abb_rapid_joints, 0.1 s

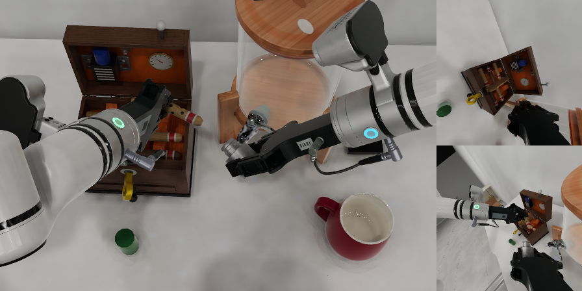R joints 41 79 -117 -79 108 62 -23, 363 -38 214, 5 72 -69, 73 -51 -47, 34. L joints -47 -88 132 112 -24 -68 -143, 445 68 210, 66 -28 -69, 58 -39 71, 13. Camera 111 6 768, 44 -2 -90, -4 -100 0
T_ROB_R: MoveAbsJ [41.5,79.1,-117.2,-78.9,108.4,61.8,-23.0], vmax, fine, tool0;
T_ROB_R: g_MoveTo 33.9;
T_ROB_L: MoveAbsJ [-47.2,-87.9,132.5,112.4,-24.0,-68.4,-143.0], vmax, fine, tool0;
T_ROB_L: g_MoveTo 13.1;

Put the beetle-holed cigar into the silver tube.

T_ROB_R: g_MoveTo 19.7;
T_ROB_L: MoveAbsJ [-39.2,-86.9,134.7,116.9,-13.9,-60.1,-139.2], vmax, fine, tool0;
T_ROB_L: g_MoveTo 8.3;
